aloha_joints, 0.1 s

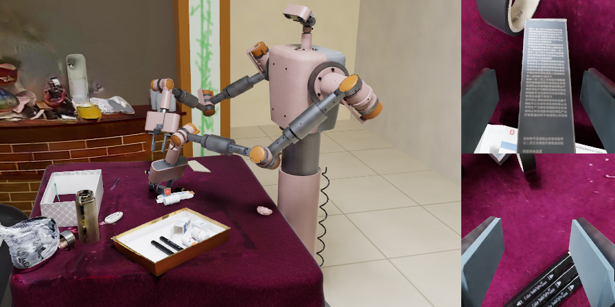R joints 144 -61 -118 -85 62 96 -25, 544 -271 137, 29 39 -88, 82 -58 1, 40. L joints -134 -106 147 -53 -41 62 25, 572 -91 35, 12 -51 -85, -97 -24 0, 52. Camera 945 1739 857, -32 -88 -34, -94 34 0
[-2.347, -1.859, 2.574, -0.924, -0.724, 1.089, 0.429, 0.66, 2.520, -1.063, -2.059, -1.477, 1.078, 1.681, -0.436, 0.52]

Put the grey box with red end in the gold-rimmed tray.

[-2.345, -1.858, 2.588, -0.899, -0.739, 1.064, 0.447, 0.67, 2.520, -1.063, -2.059, -1.477, 1.078, 1.681, -0.436, 0.52]
